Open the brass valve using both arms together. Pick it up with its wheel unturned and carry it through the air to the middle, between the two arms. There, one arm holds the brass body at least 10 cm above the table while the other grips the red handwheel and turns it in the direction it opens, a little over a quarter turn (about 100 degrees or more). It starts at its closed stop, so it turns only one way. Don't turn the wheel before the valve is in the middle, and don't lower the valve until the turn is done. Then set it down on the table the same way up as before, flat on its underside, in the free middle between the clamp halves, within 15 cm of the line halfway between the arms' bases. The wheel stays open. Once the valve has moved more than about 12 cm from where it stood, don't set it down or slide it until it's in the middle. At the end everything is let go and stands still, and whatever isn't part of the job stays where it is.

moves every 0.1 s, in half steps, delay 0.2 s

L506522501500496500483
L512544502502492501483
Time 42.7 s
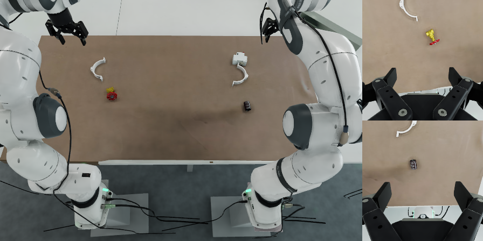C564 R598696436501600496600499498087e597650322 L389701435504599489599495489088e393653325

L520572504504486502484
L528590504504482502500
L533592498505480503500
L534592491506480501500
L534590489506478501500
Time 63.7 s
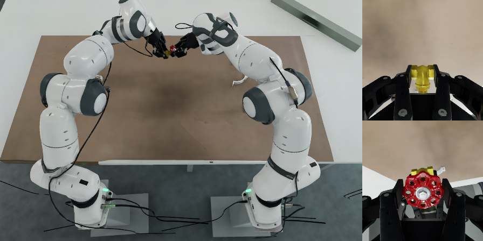C564 R488745468426566509474483405057e576669355 L481754468542590495512500599039e412675360

R502500501481518506490
R502500501491510504490
R502500501495506504490
R502500501495506504490
R502500501496506503490
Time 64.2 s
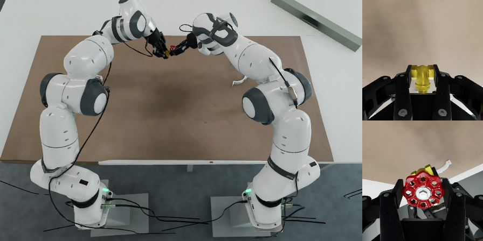C564 R488745468426566508460466415057e576669355 L481754468542590495512500599039e412675360

hold
hold
hold
hold
R501498503502500501523
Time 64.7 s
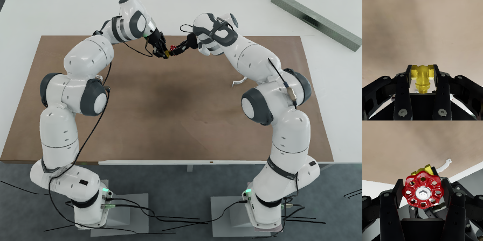C564 R489745468425566509459464416057e575668354 L481754468542590495512500599039e412675360

R501498503502500501523
R501498503502500501523
R499498502502500501517
R494498499
R492500498
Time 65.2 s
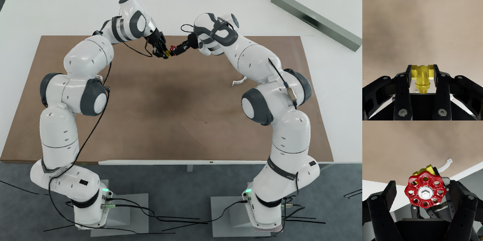C564 R490745468425566509458464417077e575668354 L481754468542590495513499599039e412675360

R492500498
R494500499
R493500501
R495500502
R498502504
R500502504
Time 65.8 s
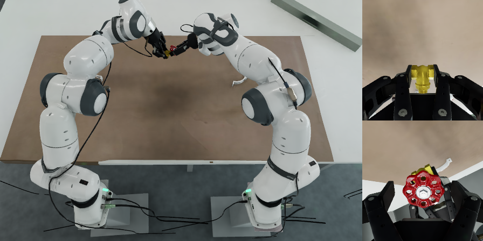C564 R489745467425565509459464417080e575668354 L481754468542590495513499599039e412675360

R519488503
R535474499
R555454496
R572440489
R579436482
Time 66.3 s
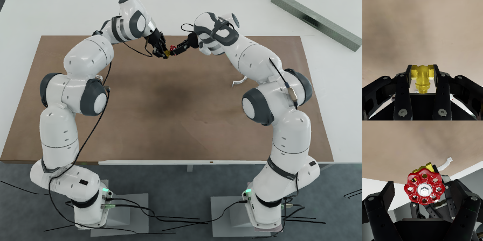C564 R490744469425565510458465416080e576667353 L481754468542590495512500599039e412675360

R584434476 L500510500499500506490
R585438474497496496500 L500522500499502513490
R586442472497496494500 L499534502503502520490
R565462477497496494500 L504528505502502517490
R567464478495496493500 L505548507504500518490
